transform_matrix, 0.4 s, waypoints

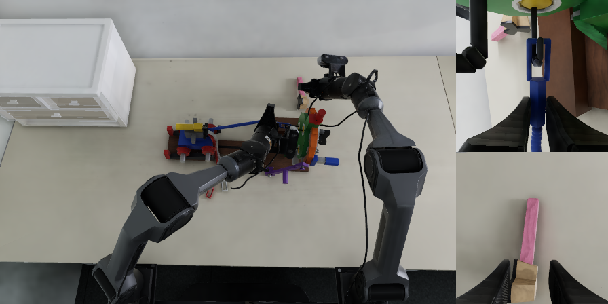R 561 -207 77, 50 31 -81, 9 -95 -31, 29. L 429 -78 97, 71 -28 -65, -65 12 -76, 11. Camera -11 4 989, 37 5 -93, 2 -100 -4
right matrix: 0.864 0.088 0.496 0.561 -0.084 -0.946 0.314 -0.207 0.497 -0.312 -0.810 0.077; gripper: 0.029
left matrix: -0.289 -0.645 0.707 0.429 -0.952 0.116 -0.284 -0.078 0.101 -0.755 -0.648 0.097; gripper: 0.011

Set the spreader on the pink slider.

right matrix: 0.864 0.087 0.496 0.561 -0.085 -0.946 0.314 -0.207 0.497 -0.313 -0.810 0.078; gripper: 0.030
left matrix: -0.279 -0.645 0.711 0.430 -0.955 0.112 -0.274 -0.072 0.097 -0.756 -0.648 0.099; gripper: 0.000
